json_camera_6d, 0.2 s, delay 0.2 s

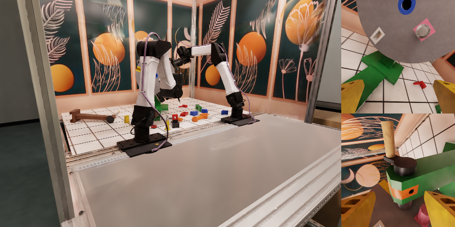R -43 -322 1351, -91 42 -6, 40 89 22, 65. L -25 -135 1152, -34 -14 93, 81 -54 21, 93. Camera 328, 0 -96 -26
{"right": {"position": [-0.043, -0.322, 1.351], "rotation": [-0.146, -0.178, 0.973, 0.399, 0.890, 0.222], "gripper": 0.065}, "left": {"position": [-0.025, -0.135, 1.152], "rotation": [-0.477, -0.826, -0.300, 0.812, -0.545, 0.210], "gripper": 0.093}}

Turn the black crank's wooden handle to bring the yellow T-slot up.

{"right": {"position": [-0.055, -0.328, 1.421], "rotation": [-0.190, -0.231, 0.954, 0.118, 0.959, 0.256], "gripper": 0.066}, "left": {"position": [-0.025, -0.135, 1.152], "rotation": [-0.476, -0.826, -0.301, 0.812, -0.545, 0.210], "gripper": 0.093}}
